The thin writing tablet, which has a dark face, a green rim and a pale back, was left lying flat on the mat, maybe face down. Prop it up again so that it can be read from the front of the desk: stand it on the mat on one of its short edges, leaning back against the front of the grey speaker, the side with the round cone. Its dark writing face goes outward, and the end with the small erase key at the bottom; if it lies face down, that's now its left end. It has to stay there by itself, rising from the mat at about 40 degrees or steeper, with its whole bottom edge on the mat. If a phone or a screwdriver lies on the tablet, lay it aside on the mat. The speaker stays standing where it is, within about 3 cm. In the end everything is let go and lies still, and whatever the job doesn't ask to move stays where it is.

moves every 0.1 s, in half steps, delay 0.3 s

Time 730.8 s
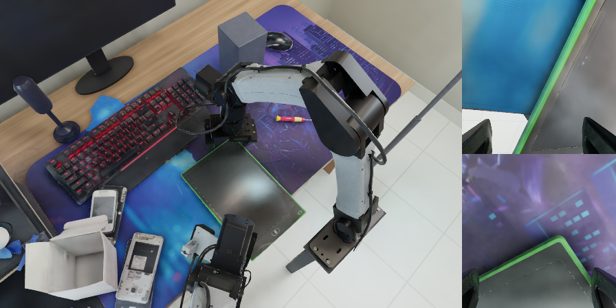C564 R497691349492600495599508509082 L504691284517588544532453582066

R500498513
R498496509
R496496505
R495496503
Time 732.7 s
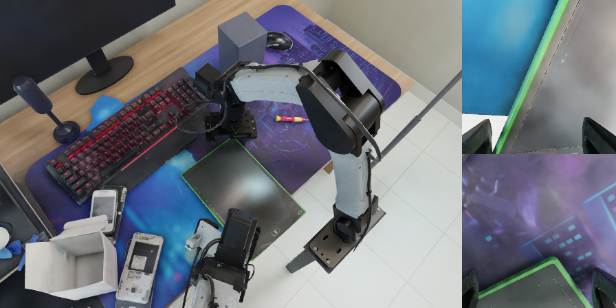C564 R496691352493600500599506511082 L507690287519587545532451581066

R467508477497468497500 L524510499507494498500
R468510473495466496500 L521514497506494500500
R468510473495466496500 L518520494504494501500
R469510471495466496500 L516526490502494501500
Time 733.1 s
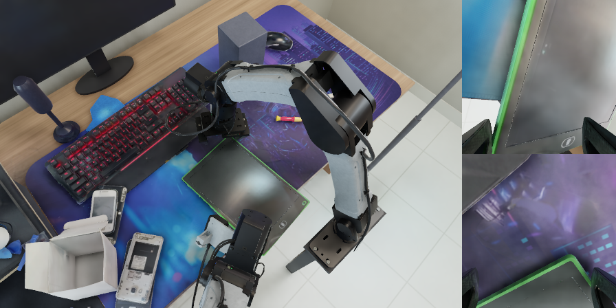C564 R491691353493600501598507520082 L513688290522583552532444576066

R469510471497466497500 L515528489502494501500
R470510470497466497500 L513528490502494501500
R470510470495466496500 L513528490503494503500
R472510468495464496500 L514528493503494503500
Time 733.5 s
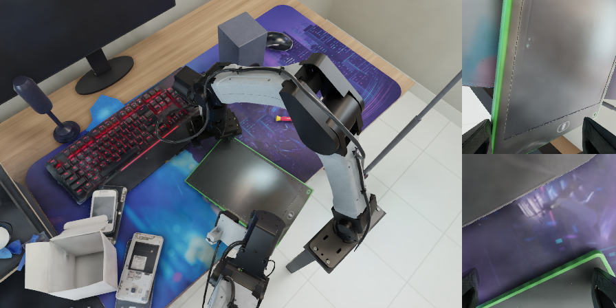C564 R486691351494600500594506535082 L519686293525577558529437572066

R472510468497464497500 L511530493503494503500
R473510467496464499500 L509530495503494503500
R474510465494466498500 L510530498503494503500
R476510464495466496500 L508530499503494503500
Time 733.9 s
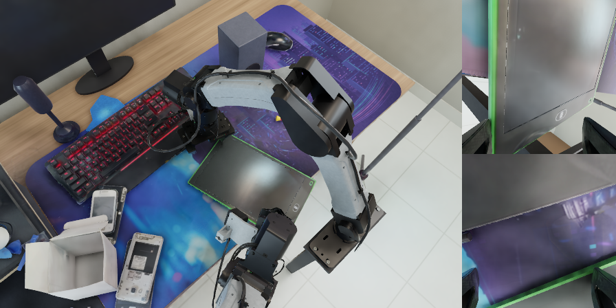C564 R482691348494600500587505549082 L525685296527572564527431567066

R476510464495466496500 L509528502503496503500
R477510462497464497500 L510526506503496503500
R480510462497466497500 L514522509506496502500
R481508460497466497500 L517518514507496501500
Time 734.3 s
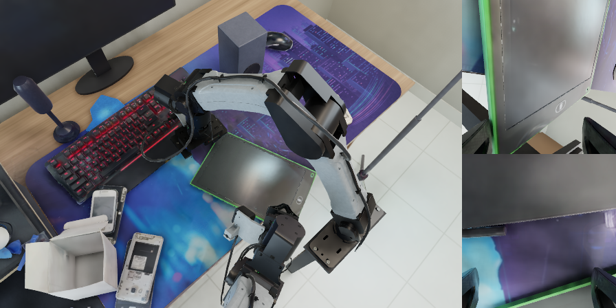C564 R478691345495600499579505562082 L529686298529567568524426563066

R481508463497466497500 L517512517507496501500
R487508468495474496500 L511510515504496501500
R492508472495478496500 L511504515506496500500
R492508472496480499500 L511504515506496500500
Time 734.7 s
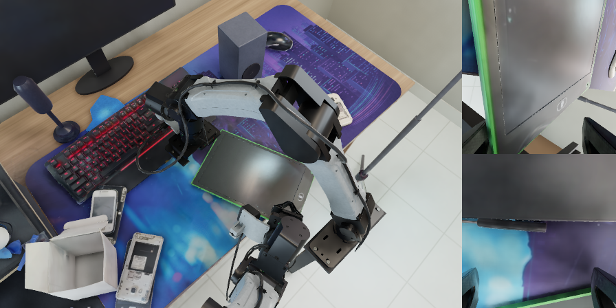C564 R474691342495600499568504573082 L532688301530564571523423559066

R492508472496480499500 L511504515506496500500
R493508471495480496500 L510504513504496501500
R493510471495482496500 L510504513504496501500
R490510471497482497500 L510504516506496500500
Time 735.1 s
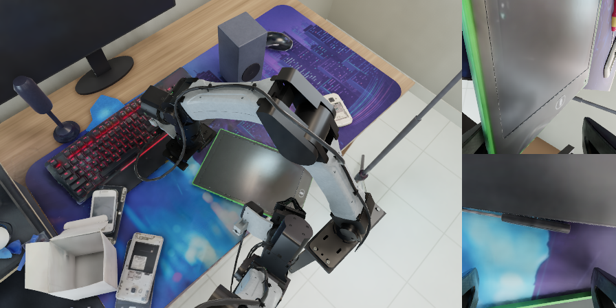C564 R473691340496600498561504579082 L534688303530561573522421556066

R495510472495484496500 L508504515506496500500
R497508476495486496500 L504504508
R498508480495490496500 L500506503
R499510483496494499500 L502506501
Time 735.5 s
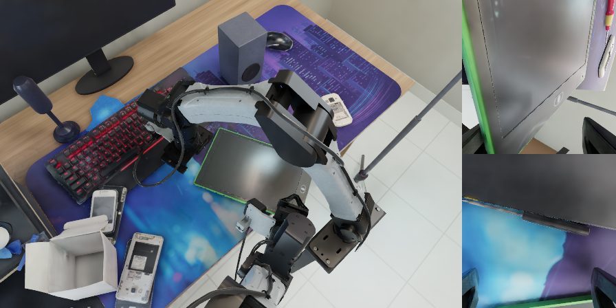C564 R471691338496600498555504584082 L536688306531558575521419554066

R500510484496494499500 L502506501
R503510481495496496500 L502506501
R503510481495496496500 L499504502
R503510484495496496500 L498504499
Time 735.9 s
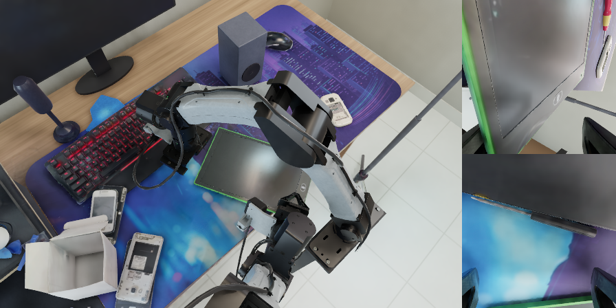C564 R471691337496600498552504585082 L536688306531557576521418553066

R502508488
R504506495
R503502497
hold
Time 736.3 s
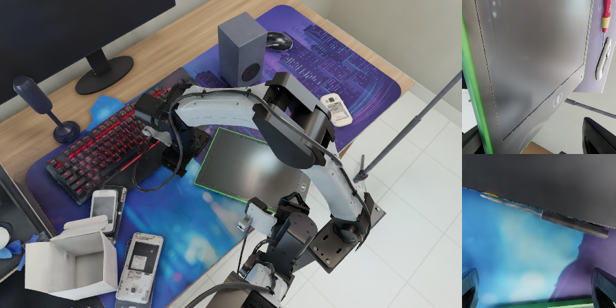C564 R471691335497600497551505586082 L536688307529557577521418553066

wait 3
R502476501
R502452504500504500500
R509448521502520504500
R516450537506536508500
R533458541505550507516
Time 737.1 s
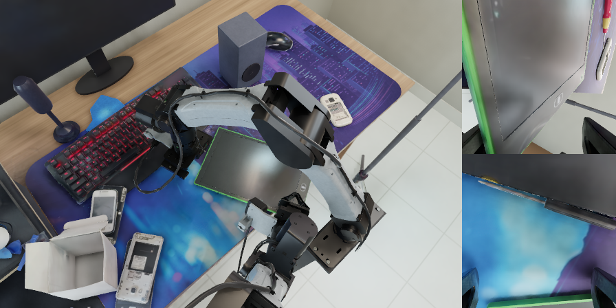C564 R473691334500600494551505586082 L536688307529557577520418553066

R547460547505558507516
R551464548508562506508
R551468545508562506500
R549468544508562506500
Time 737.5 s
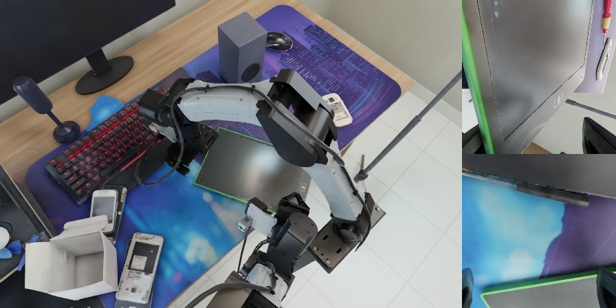C564 R476689336502600494561504579094 L536688307529557577520418553066

R549468544508562506500
R549470547509564505500
R549470547509564505500
R551472548509564505500
